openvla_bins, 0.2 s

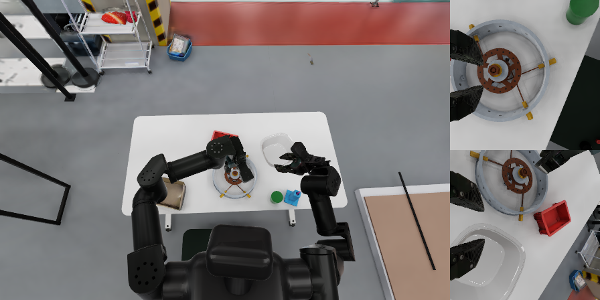R 263 58 1143, -51 -6 86, 63 -70 33, 45. L 42 95 1148, -2 40 91, -91 36 -18, 35. Camera 1227, 2 -41 -91

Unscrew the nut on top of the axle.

128 128 128 128 128 128 117 131 131 136 128 118 104 91
